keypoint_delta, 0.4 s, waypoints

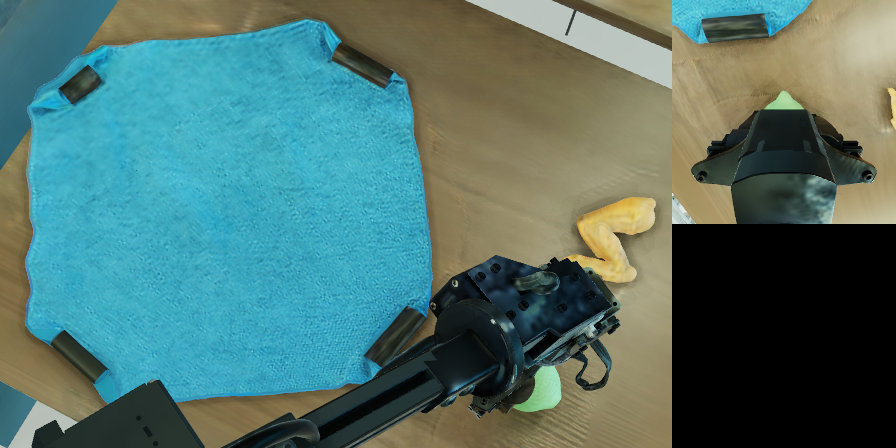R 122 683 150, -1 100 -1, 71 2 71, 41. Camera 710, 0 94 35, 100 0 0

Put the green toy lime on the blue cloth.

R426467560532500532475498474
